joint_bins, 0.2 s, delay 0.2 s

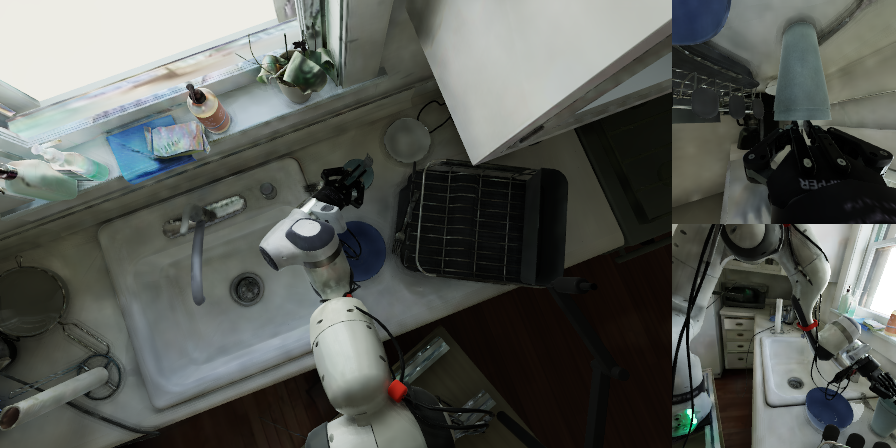R joints -20 26 -1 -112 -93 128 133, 590 -402 152, 12 -90 -42, 99 14 -1, 17. Camera 438 -192 1151, 9 -8 -99, -64 -77 0

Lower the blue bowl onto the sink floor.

132 121 129 122 132 125 126 71
